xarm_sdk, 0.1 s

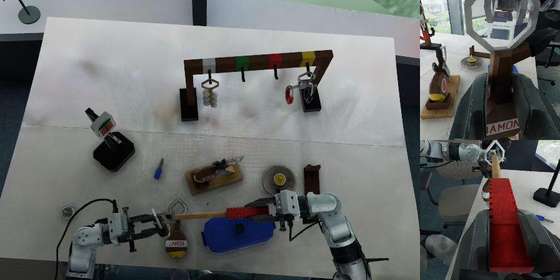R 249 -62 245, -12 98 -18, 99 13 1, 22. L 221 154 184, 27 -96 -1, -96 -27 2, 21. Camera 73 27 1132, 37 1 -93, 6 -100 1
right.set_servo_cartesian([249.3, -62.0, 245.4, 177.1, -79.8, 100.1])
right.set_gripper_position(227)
left.set_servo_cartesian([220.6, 154.4, 183.9, 120.6, -88.9, -15.1])
left.set_gripper_position(219)

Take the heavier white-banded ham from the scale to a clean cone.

right.set_servo_cartesian([249.6, -62.0, 245.3, 177.1, -79.7, 100.0])
right.set_gripper_position(0)
left.set_servo_cartesian([220.6, 148.3, 175.3, 132.3, -89.5, -27.2])
left.set_gripper_position(58)
